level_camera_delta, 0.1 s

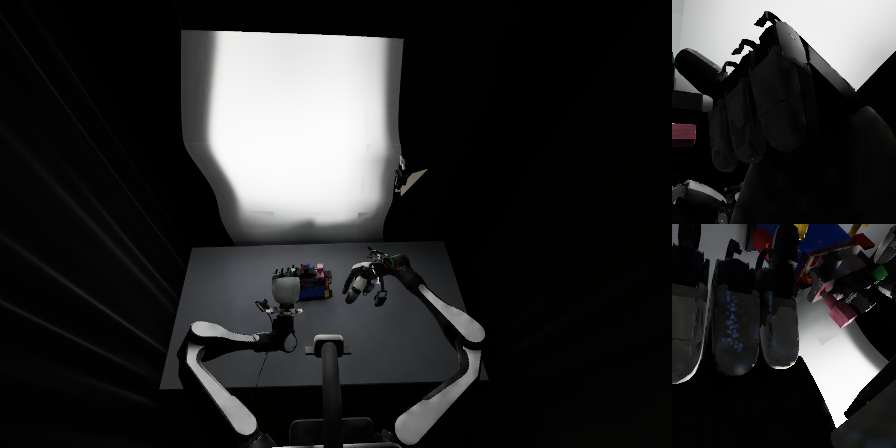R 70 1013 470, -80 35 -48, 9 -73 -67, 90, tips 24 135 75, 29 18 84, 25 75 10, 40 75 -2, 55 74 -17. L -141 1019 546, 45 50 74, -6 -81 59, 26, tips 34 -100 70, 35 -47 71, 16 -73 11, 30 -72 -4, 44 -72 -18. Camera 1192, 2 79 62, 100 -3 0

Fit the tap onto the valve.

R500500500500500500505t500500500m500500500 L498499501501499500506t500500500i500500500r500500500
